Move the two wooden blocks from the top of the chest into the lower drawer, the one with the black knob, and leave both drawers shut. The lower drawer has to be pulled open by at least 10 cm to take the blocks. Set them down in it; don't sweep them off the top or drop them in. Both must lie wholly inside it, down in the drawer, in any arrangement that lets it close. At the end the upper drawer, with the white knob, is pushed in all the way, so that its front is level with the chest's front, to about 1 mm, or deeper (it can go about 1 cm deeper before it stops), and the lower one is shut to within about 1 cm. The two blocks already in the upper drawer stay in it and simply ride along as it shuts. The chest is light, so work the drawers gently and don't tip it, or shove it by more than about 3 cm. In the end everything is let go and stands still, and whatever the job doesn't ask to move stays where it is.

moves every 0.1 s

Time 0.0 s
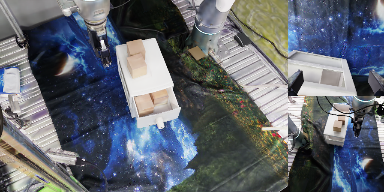C563 R464698391496600499547501412095e563556452

R504500486503495500500
R508500472505490500500
R514500449507483499490
R517499439509479499490
R517498430510477500485
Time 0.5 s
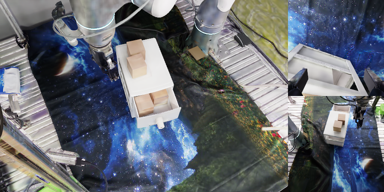C563 R470698374496599511567511427085e556558443

R517498428510476500493
R521498430510476499488
R525498432510476499493
R536497437510476497487
R545497442511477495493
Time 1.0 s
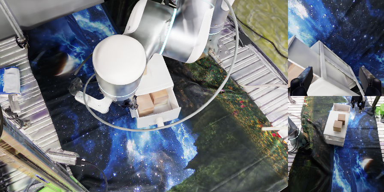C563 R485698346491595529591520464069e547564423

R552497452511478494488
R556497457510478494494
R559499463511478493489
R561503464512478493494
R552521469512478492491
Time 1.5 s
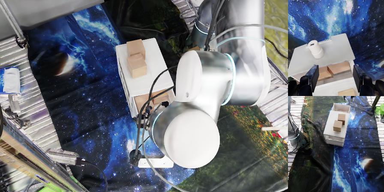C563 R513699330487588545599511507055e546572403

R544537473512477491500
R524544487510484493500
R511544495508489495500
R500524499504495498500
R500509500
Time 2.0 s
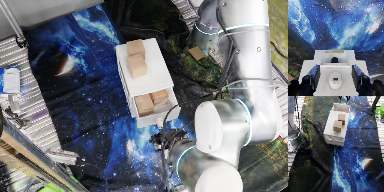C563 R522716326484583554596500529051e546583388

R500499498
R500499498
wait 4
R497505509
R494511519
R493509528
R494505529
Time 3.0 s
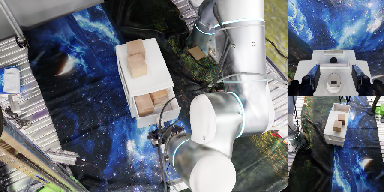C563 R520718331483583553596501529051e545581391

R496501523
R496500519
R496500518
R496501518
R495501523
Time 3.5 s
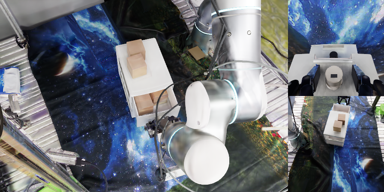C563 R518718338483583553596501529051e544577396

R493501529
R492500534
R492501536
R493501532
R494501529
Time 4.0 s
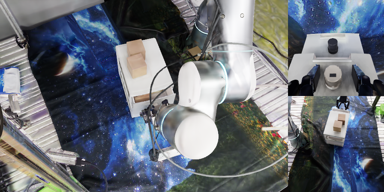C563 R514718351483583553596501529051e544571406

R496501522
R497501518
R498501515
R497500515
R498500510
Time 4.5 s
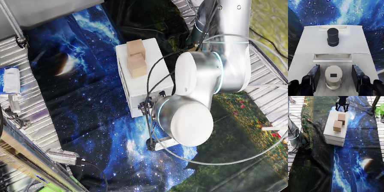C563 R512718358483583553596501529051e545569410

R500501506
R503506493
R506510483
R509519474
R510524471
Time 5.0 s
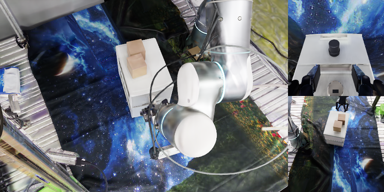C563 R514721353483583553596501529051e544572405

R509526478
R507524485
R503514494
R500506499
hold
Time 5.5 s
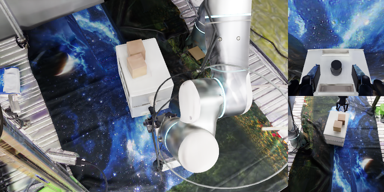C563 R517730346483583553596500529051e542578397

hold
hold
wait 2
R497506509
R495512518
R494514524501500500494
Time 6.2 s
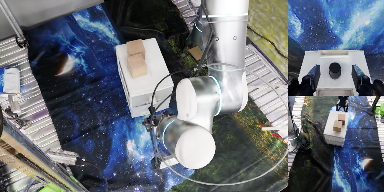C563 R516733349483583553596500529051e542577398

R495512524501500500494
R497508516501500500494
R498505511
R499502505500500500460
R500500503500500500460
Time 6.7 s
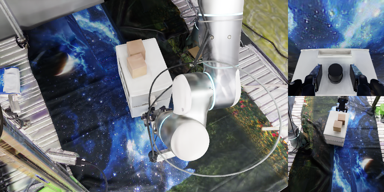C563 R515736354483583553596500529045e541577399

R500499502500500500460
R500499500500500500471
R502499496500500500474
R503499491500500500474
R504499486500500500474
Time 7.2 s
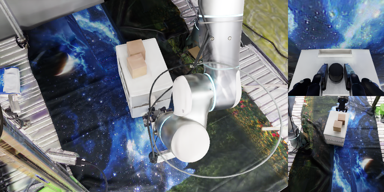C563 R515736354483583554596500529026e541577398

R505499483
R507499475
R509499469
R511499461
R512499457
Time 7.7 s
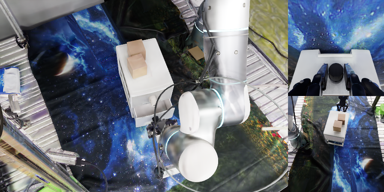C563 R519736342483582555596500529026e542583390

R513499455
R513499455
R512499456
R511499457
R509499464
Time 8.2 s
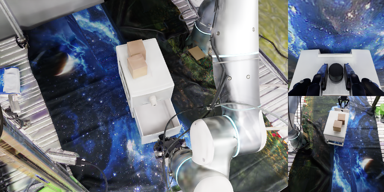C563 R525736324483582555596500530026e545592379

R507499470
R503499483
R501499491
R500500497
hold
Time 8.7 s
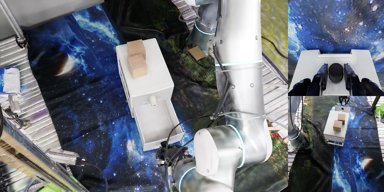C563 R526736318483583554596500529026e547595376

hold
hold
R500499499500500500531
R500499499500500500531
R501488498500500500531
R501478498500500500523
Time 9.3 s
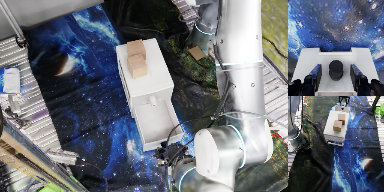C563 R526734318483582554596500529052e547594377

R499461499499500500512
R497450503498499499500
R490446516497499499509
R485448530497499500508
R482452542499499500515
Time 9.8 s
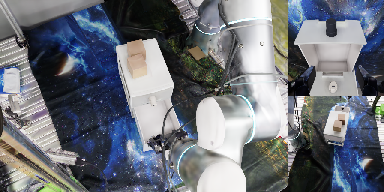C563 R521710325483585551595500531065e547580391

R484455544500498499508
R483457545499498499515
R481458546498498500508
R480462548498499500508
R480466549499499500500
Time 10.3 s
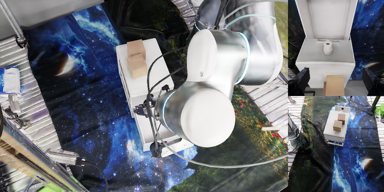C563 R512691343483586548594500534081e549566414

R482474543
R486481536500499500500
R494492521
R498498510
R502502503
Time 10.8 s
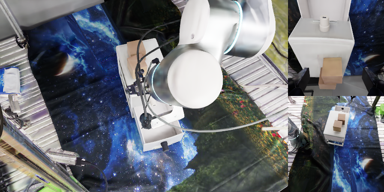C563 R506683356482587547594500535081e552561427

R501501502
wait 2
R497505514
R493509526
R490513541
R489515546
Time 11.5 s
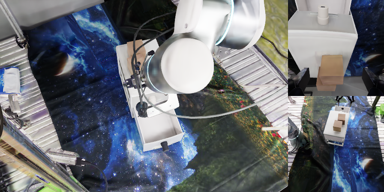C563 R503686365482587546593500536081e554559433

R490515546
R491514543501502500500
R493511534501501500494
R494509528501501500494
R496506518501500500495
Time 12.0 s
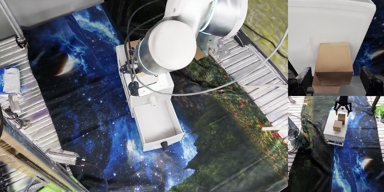C563 R499691379483587546594500535076e559557442

R497504512
R498502506500500501460
R499500503500500501460
R499499502500501500460
R499499501500501500460
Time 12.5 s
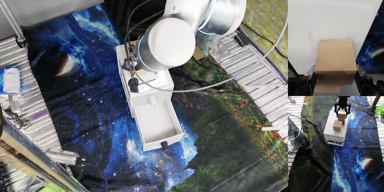C563 R498692383483587547594500535057e560557443

R500490497500500500460
R500481497500500500460
R502475486499500501460
R504475478
R503485481
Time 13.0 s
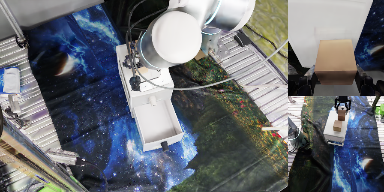C563 R500683379482586547594500535057e560557444

R500494490
hold
hold
hold
R506500485
R513500470500501500490
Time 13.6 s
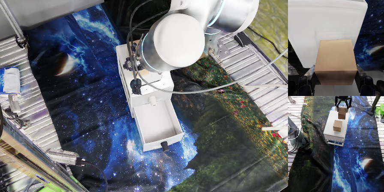C563 R500683377482586547594501534057e559557442

R523500449500501499490
R528499437
R530502428498501499490
R530504428498502500490
R524525443
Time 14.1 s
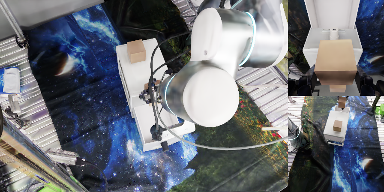C563 R516686347484586548595501530057e551564419

R519546456
R511563483501501499490
R506570499
R500571509
R500571512
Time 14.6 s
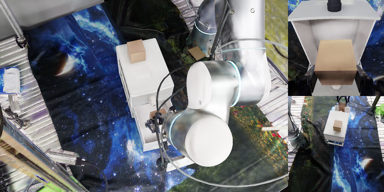C563 R520712338485587546596501529057e546572405

R498558520
R496545527
R492530532
R491523536
R492517534
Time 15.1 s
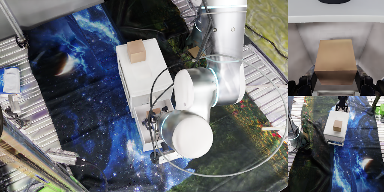C563 R517734349486587547596500529057e542575402

R494514529
R497512520
R498510514
R498505507
R499502504
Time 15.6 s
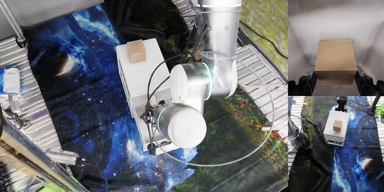C563 R515738356486587548596500529057e541574404

R499500501500500500514
R499500500500500500512
R499500500500500500512
R499500500500500500509
hold
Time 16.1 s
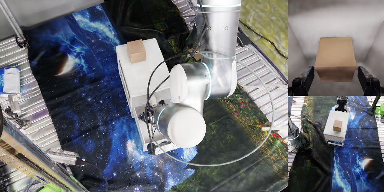C563 R515738356486587548596500529069e541574404

hold
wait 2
R503489491
R506478482
R508464471497499500500
R508455467496499500500
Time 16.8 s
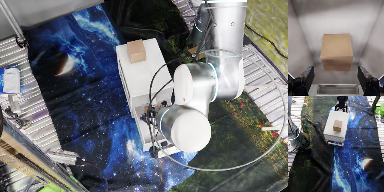C563 R517729352486586549596499529069e543572406

R505442474495500500500
R503435480494500499500
R498431491489500498505
R494432500486501498505
R489434516486502498510
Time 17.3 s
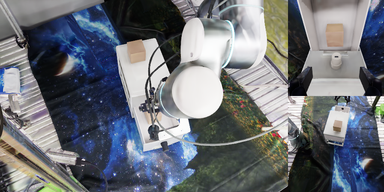C563 R516698348490593535596499529074e552562427

R489439524486501497505
R484452539487501498507
R481463551487502498500
R481481563489502498500
R478491568490503498500
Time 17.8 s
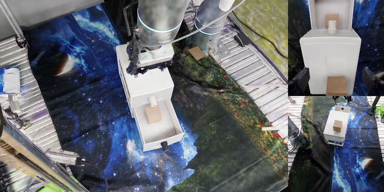C563 R509679364495599514595500530081e571555457

R480500570492503498500
R479502569492503498500
R484503557493503498500
R487503548495504498500
R495502526497502499500
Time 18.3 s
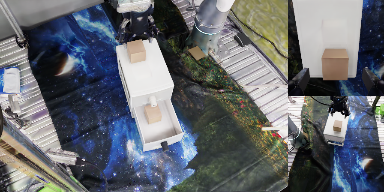C563 R499679392500600501596500528081e591559472

R499501510
hold
hold
hold
R500514503
R498528507
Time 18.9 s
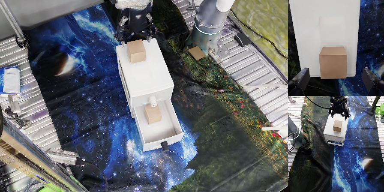C563 R497681394499600498596502527081e592559472

R501534512502500499495
R503532514502500498495
R502521509501500499495
R501514507
R500507504500501500460
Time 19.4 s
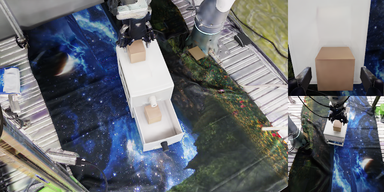C563 R498692398500600500596501528076e590558471

R500503503500501500460
R500501502501501500460
R500500501500500500460
R500491499500500500460
R500483498500500500460
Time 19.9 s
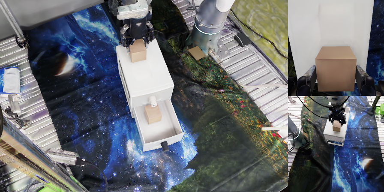C563 R498691399500600501596499527059e590558471

R500475487
R502474478
R501482482
R499491491
R499498499
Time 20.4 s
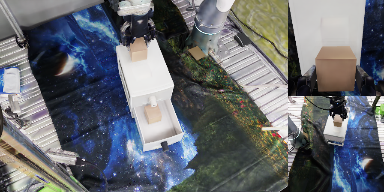C563 R499684394500600500596500527059e591559472

hold
hold
R505499485
R510499470
R517500449
R521500438
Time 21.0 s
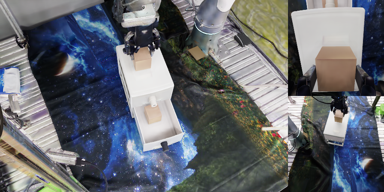C563 R504684381500600500597500525059e585557468

R523499432500497500490
R523498431500496500490
R523499430500497500490
R524501429
R522517436499497499490
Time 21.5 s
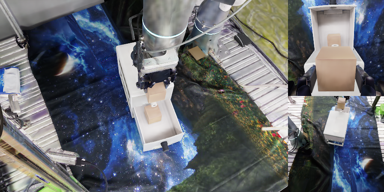C563 R514684352499600501596500526059e571555456

R520533444499497499490
R514556472
R511569492
R507575508
R506576513503499499490
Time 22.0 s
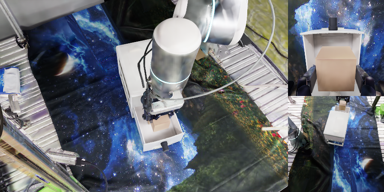C563 R520711335499600497596502529059e555558437

R504564512
R504555512503500499490
R503544508
R503540506
R502530506
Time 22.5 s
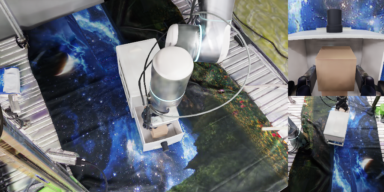C563 R520733337499600499596501529059e547563424

R501521506
R500515503
R501514502
R501510503
R501505503
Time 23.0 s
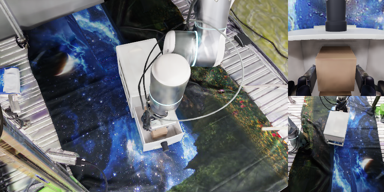C563 R521739338500600500596500529059e544565420

R500501501500499500514
R500500500500499500512
R501500500500500500512
R501500500500500500509
hold
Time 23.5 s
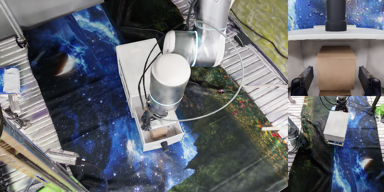C563 R520739338500600500596500529071e544565420

hold
R501487499
R501473498
R500456486501500501500
R501448478502500501500
R506460458509500504488
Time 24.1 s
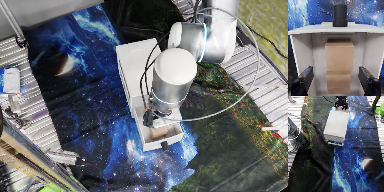C563 R522726338499600508596499528071e548564423

R508475445517500507488
R513489435520498507479
R509493432520500506489
R505510442517501506487
R502526450514501506495
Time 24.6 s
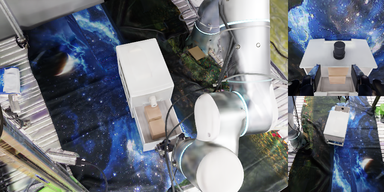C563 R528725318486589544595500530048e548582389

R499533472511501504500
R497534484506501502500
R494517492
R496505497
R499498497
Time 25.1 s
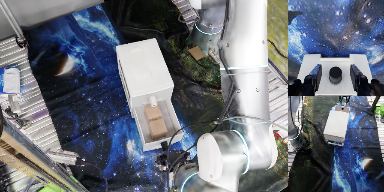C563 R528735313484584552595500530046e550596374

R500498498
hold
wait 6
R497504509
R494507519
R493506524
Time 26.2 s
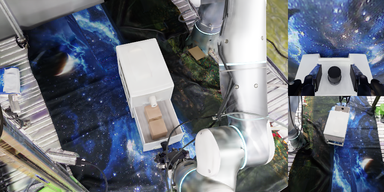C563 R526736315484585551596500529046e549594376

R494505523
R496503519
R496501518
R495501520
R495501523
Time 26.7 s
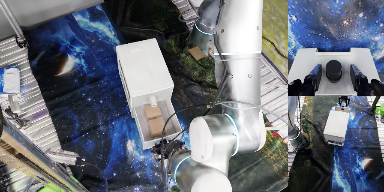C563 R524737323484585551596500529046e547589381

R493501532
R491501539
R490502544
R490502545
R491502545
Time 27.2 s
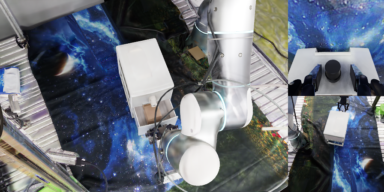C563 R519737339484585551596501529046e545581390

R491502544
R493502538
R495502531
R497501523
R497501518
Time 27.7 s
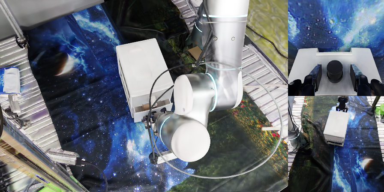C563 R515737351484584551596500529046e544576398

R497501515
R497501515
R498501511
R499501506
R500501502
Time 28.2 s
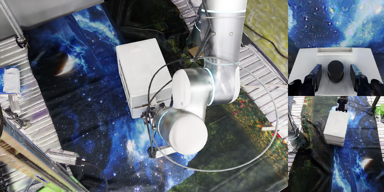C563 R514737356484584552596500529046e544575400

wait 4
R503495491501500500507
R506490480501500500507
R510481463499500500529
R512473455498500500523
R511471457498500500540
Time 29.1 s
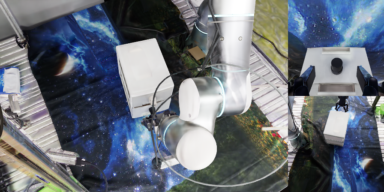C563 R517730348484583554596500529066e546576397

R509474463498500500528
R505485478498500500519
R502495488498500500511
R502500498
R501500499
